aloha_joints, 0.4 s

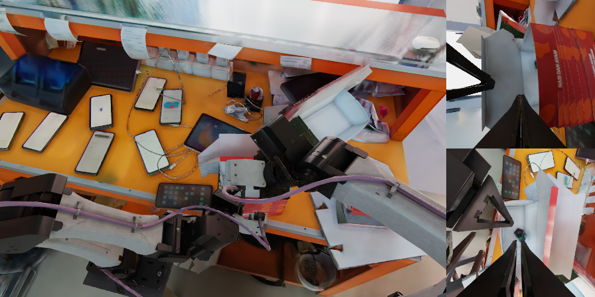R joints 58 94 88 -54 3 -50, 222 31 231, 30 39 -87, 89 22 40, 6. L joints -75 70 23 20 -54 64, 209 62 184, 92 -29 -26, -27 1 -96, 0. Camera -97 37 812, 54 12 -83, 22 -97 0
[-1.303, 1.215, 0.403, 0.354, -0.947, 1.125, 0.00, 1.016, 1.645, 1.530, -0.946, 0.051, -0.880, 0.06]

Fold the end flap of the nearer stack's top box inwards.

[-1.311, 1.263, 0.367, 0.433, -0.955, 1.121, 0.00, 1.004, 1.651, 1.524, -0.913, 0.043, -0.887, 0.05]
